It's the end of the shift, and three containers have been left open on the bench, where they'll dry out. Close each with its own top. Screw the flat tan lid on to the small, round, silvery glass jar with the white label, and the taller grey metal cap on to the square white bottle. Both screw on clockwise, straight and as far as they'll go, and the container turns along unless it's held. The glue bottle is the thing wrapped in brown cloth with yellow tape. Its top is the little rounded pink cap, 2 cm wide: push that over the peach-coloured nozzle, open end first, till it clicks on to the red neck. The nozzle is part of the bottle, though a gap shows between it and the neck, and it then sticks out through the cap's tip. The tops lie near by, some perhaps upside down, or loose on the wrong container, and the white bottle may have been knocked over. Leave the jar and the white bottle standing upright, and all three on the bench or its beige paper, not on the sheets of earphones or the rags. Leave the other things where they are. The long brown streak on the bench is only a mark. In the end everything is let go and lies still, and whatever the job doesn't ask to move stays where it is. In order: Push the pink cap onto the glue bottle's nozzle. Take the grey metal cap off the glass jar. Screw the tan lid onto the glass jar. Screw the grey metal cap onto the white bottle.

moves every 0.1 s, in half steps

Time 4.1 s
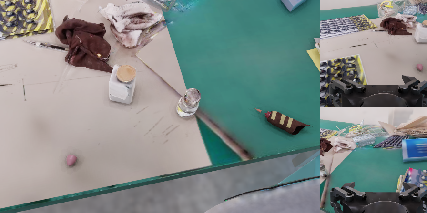C562 R640644351452558566582503557103e667616213 L425683302516559579598499481104e479658183

L510508507e503498497
L539532523498502501500e513496491
L584556540495504503500e525492484
L624564553497506503500e536488477
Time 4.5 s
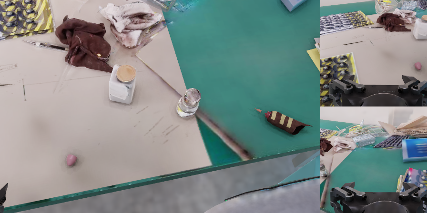C562 R640644351452558566582503557103e667616213 L435691308515561578598501480104e482657181

L650554557500506500500e539484473
L661536555502506499500e539482473
L653516547507504498500e536482477
L626498533507502496500e531484480
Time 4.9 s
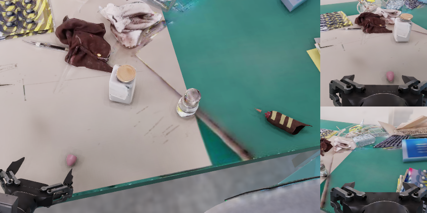C562 R640644351452558566582503557103e667616213 L464698318517558579598501478104e489654176

L578494518e520488487
L533494507e508496494
L508498502
hold
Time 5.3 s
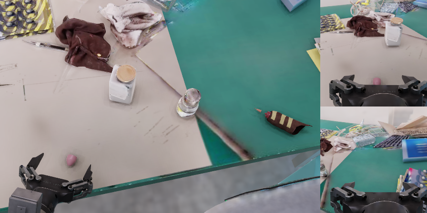C562 R640644351452558566582503557103e667616213 L471697320518557580598500478104e490653176

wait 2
L498524506e503506505
L503568519e499518518
L506582522e498522522
L506550510e499512512
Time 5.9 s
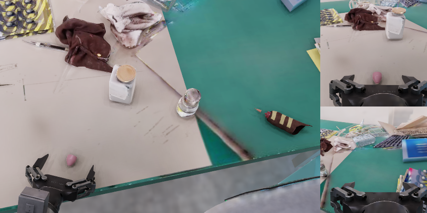C562 R640644351452558566582503557103e667616213 L472708323518558580598500478104e490656178

L499514502
hold
hold
hold
L498500501502498501460
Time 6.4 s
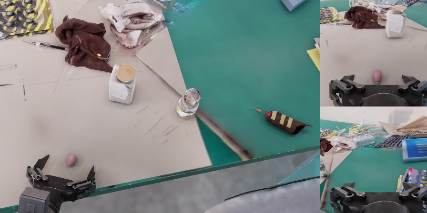C562 R640644351452558566582503557103e667616213 L472708324518557580598500478100e490656179

L498500499502498501460
L501502498501500498460
L501502498500500500460
L500500500500500500460
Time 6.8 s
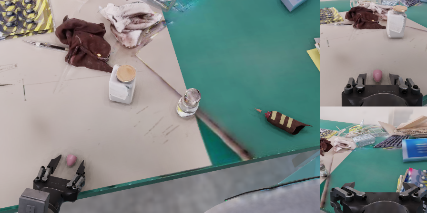C562 R640644351452558566582503557103e667616213 L471709323518557580598500479044e491656178

L500498500500500500460
L502498501500500500464
L502498501500500500477
L500500500500500500480
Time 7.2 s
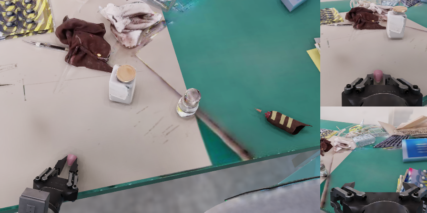C562 R640644351452558566582503557103e667616213 L471708324518557580598500479021e490656178

L500500500500500500480
L500500500500500500480
L500478500
L500456500
L499464502e477488492
L499486502e479490494
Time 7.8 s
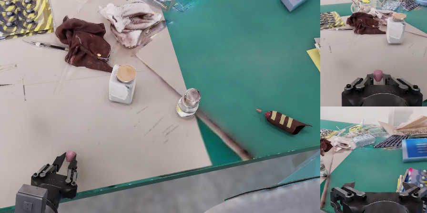C562 R640644351452558566582503557103e667616213 L471703324518557580598500479021e489655177

hold
hold
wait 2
R492510506499496498500e508496508
R471536521497488495500e528482533
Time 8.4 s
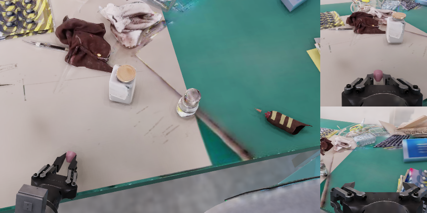C562 R639645352451559564581502559103e669615216 L471703323518557580598500479021e488654177

R442574536494476490500e550466566
R418612535490464485500e566452597
R400638524488458482500e568444621
R396652502486456482500e558442635
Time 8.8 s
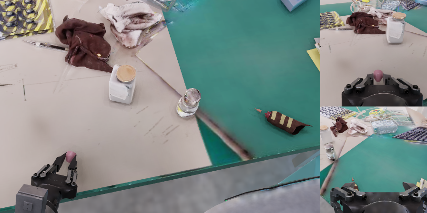C562 R621668359444568548563497578103e680606235 L471703324518557580598500479021e488654177

R401654476484456483500e545446637
R420638461485460486500e528454628
R444610455489468489500e515464602
R470570467493480494500e505480564
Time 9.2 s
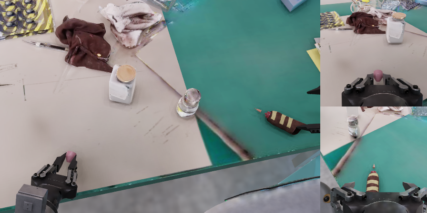C562 R605692352441576527540499591103e686598257 L471703324518557580598500479021e488654177

R490532485497492497500e501492525
R501510496
hold
hold
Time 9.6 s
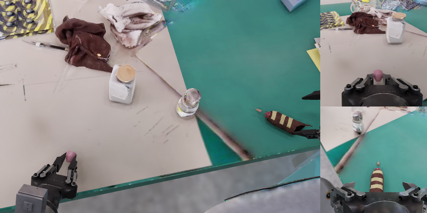C562 R605695351441577525539500592103e686596261 L471703324518557580598500479021e488654177

hold
R493514504e501494519
R478548511500506500500e500480560
R471576508499510502500e496472590
R481574495496508499500e493480577
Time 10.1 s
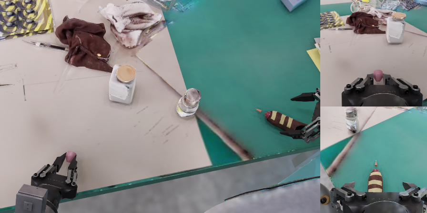C562 R600704354442576529543499590103e686593271 L471703324518557580598500479021e488654177

R497540489497504497500e496492536
R501510496
hold
hold
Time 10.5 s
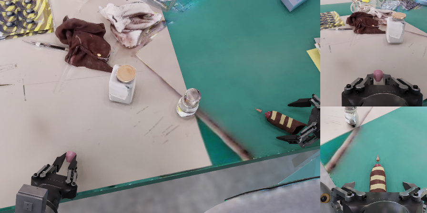C562 R601707353443577529544499590103e685592275 L471703324518557580598500479021e488654177

hold
R498500499499500502460
R500500500499500502460
R502502499498500499460
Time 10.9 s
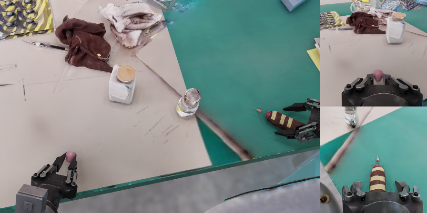C562 R600707353443577529544500590068e685592275 L471703324518557580598500479021e488654177

R501502498498500499460
R498500499500500500460
R500500500500500500460
R500500500500500500463
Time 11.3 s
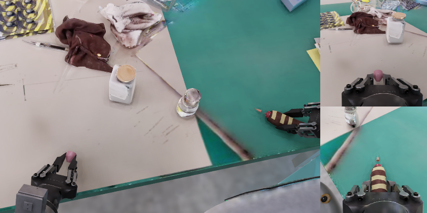C562 R600707353443577528544500590038e685592275 L471703324518557580598500479021e488654177

R500500500500500500463
R500500500500500500463
R500478500
R500456500
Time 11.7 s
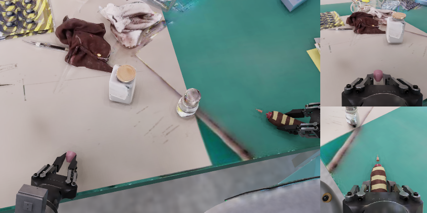C562 R601705352443577528544501590038e685593273 L471703324518557580598500479021e488654177

R496462505
R495482505
hold
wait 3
R463474513506488502490e498500520
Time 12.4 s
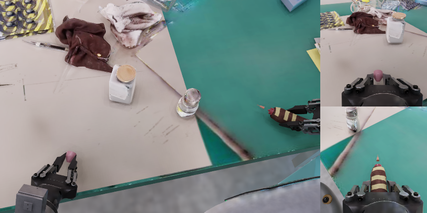C562 R600701353442577528543500590038e685593272 L471703324518557580598500479021e488654177

R376414528519460505490e491492570
R292348525534428505490e476474622
R270318492540412499490e463450639
R320340462538420492490e456428619
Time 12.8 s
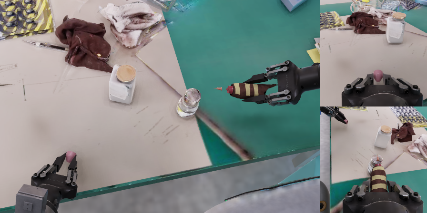C562 R563673354432572513496479598038e681588291 L471703324518557580598500479021e488654177

R397400461527446491490e466438571
R462462479512478495490e484472527
R493496494
hold
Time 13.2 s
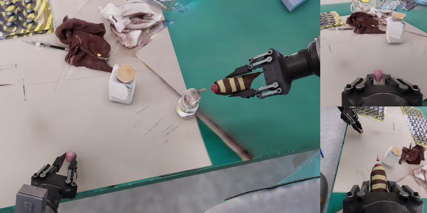C562 R554664350432573508480471593038e677581299 L471703324518557580598500479021e487654177

hold
hold
L510488517505506505490e488506507
L539454561519524520490e459518526
L579408609539546538490e422532555
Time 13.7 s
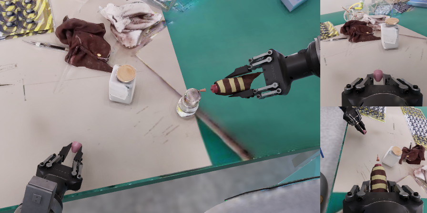C562 R554664350433573508479471593038e677581299 L477697332522551583594513468021e481656181

L624368628554564551490e392536580
L662352612564574560490e376526596
L683358572567580564490e371510605
L685388523563580563490e378494603
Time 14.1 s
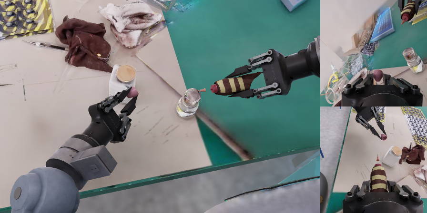C562 R554664350433573508479471593038e677581299 L510670350550529582550567445021e458660199

L658424486553572554490e394480591
L615462468538558544490e418476571
L566484473524536527490e451482542
L526494489509514511490e481492517
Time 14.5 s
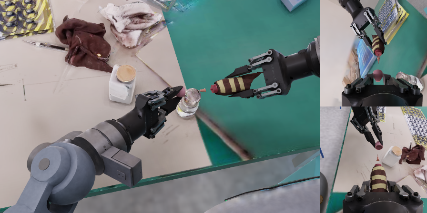C562 R554664350433573508479471593038e677581299 L530663345569527567511588454021e443657212

L507498498
hold
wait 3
L529498506
L556500509
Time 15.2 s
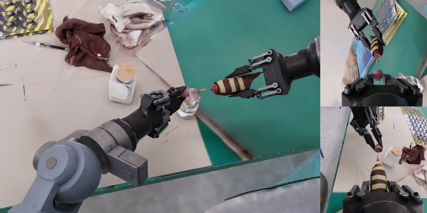C562 R554664350433573508480471593038e677581299 L534663346569528567509588454021e444658214

L566496508
L544496506
L528496506
L523498506
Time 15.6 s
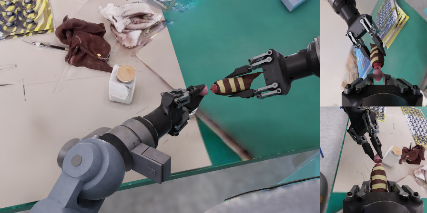C562 R554664350433573508479471593038e677581299 L542663347569527567510588454021e449663218

L526498505
L526500505
L515500504
L513500504501502498490
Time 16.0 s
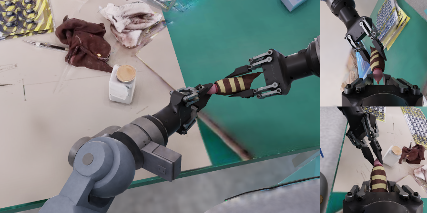C562 R554664351433574508480471594038e677581299 L546663348569527567510588454021e451666220

L516500502501504496490
L518502501501504496490
R497496495 L515500500
R495496495 L518498497501504496490
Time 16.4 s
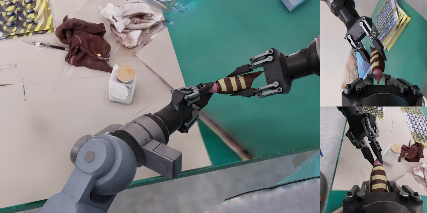C562 R555665352433574509481471594038e677581299 L547664349570526567510589455021e452666222

R494496492 L519498497499506496490
R492496492 L522498496499506496490
R493494490 L524498494501506496490
R491494489 L523496492501506496490
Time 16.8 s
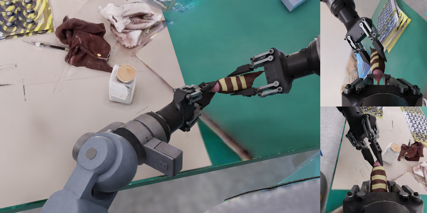C562 R555665352434574509481471594038e677581299 L548664350571525566510588455021e452667223

R491494489 L517496492
R491494489 L515496492
R489494489 L515496492
R489494489 L515496492
R489492489 L515496492
R489492489 L515496492
R489494489 L515496492
R489494489 L515496492
R489492489 L515496492
R489492489 L515496492
R489492489 L515496492
R489492489 L515496492
R489494489 L515496492
R489494489 L515494490514510496490
R489492487 L517494490528518495490
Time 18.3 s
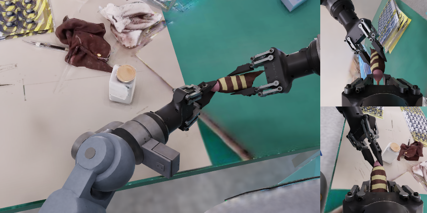C562 R555665352434574510481471594038e677581299 L548664350573521565509592461021e452667222

R489492487 L515496490524512503490
R489494487 L515498490516502509490
R489492487 L515496490514496510490
R489492487 L515496490514496510490
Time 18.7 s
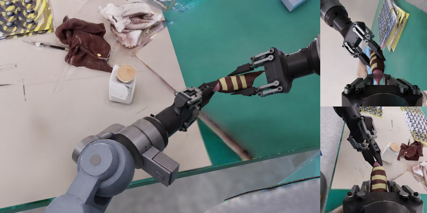C562 R555665352434574510481471594038e677581299 L548664351571517568502596474021e452666220

R489492487 L515494490502496501490
R489492487 L513494489490494493490
R489492487 L513496489484492489490
R489492489 L513494491484492489490
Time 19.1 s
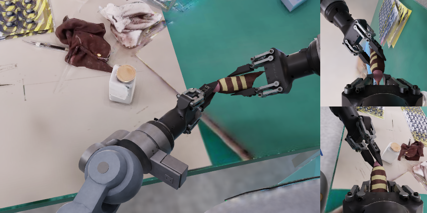C562 R555666352434575509481471594038e677581299 L548664350567520571506594468021e454667219

R489492489 L515494492480502484490
R489492489 L515494492473512478490
R488492490 L512494493485510486490
R490492491 L512490495498506493490
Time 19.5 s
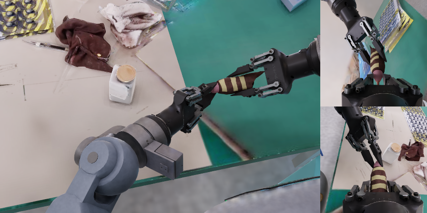C562 R555665352434574509481471594038e677581299 L548665350571523567514588455021e455668220

R490492491 L514490494
R490492491 L514492494
R490492491 L514490494
R490492491 L515490492
R490494491 L515490492
R490494491 L514490494
R490492491 L515490492
R490492491 L515490492
R490494491 L515490492
R490494491 L515490492
R490492491 L515490492
R490492491 L507490491502502501490
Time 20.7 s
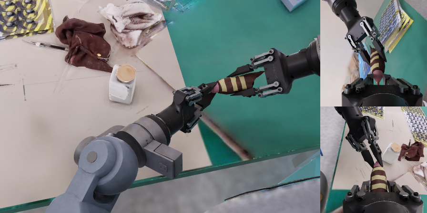C562 R555665352434574509481471594038e677581299 L548665350571523567514588455021e455668220

R490494491 L501490490501500502490
R490494491 L498488491499500502490
R493496494 L498490493499500504490
R495496496 L495492495
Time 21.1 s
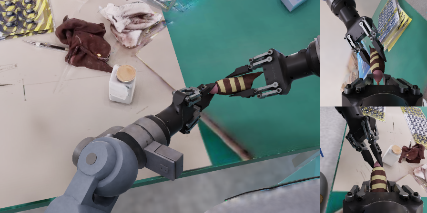C562 R554665351433574508480471594038e677581299 L547664349570525567512588454021e454667220

R499498498 L495492495501500504490
L493494496
L497496497
R504502501
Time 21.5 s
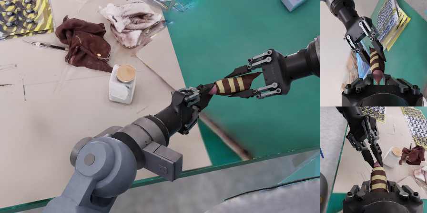C562 R553664350432573508479471593038e677581299 L546663348569527567510588454021e453667220

R503502503
R503502503
R503502503
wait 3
L498498501
L496498501
L504500501
L512500503501504498490
L516502502
L512500501
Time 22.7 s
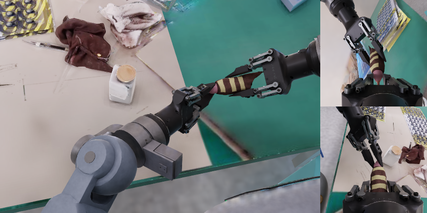C562 R554664351433574508480471594038e677581299 L547664349570526566510589455021e454667221

R497498497 L513500497499504496490
R497498497 L517500499499504496490
R497498497 L519498499501504496490
R495496495 L521498498501506496490
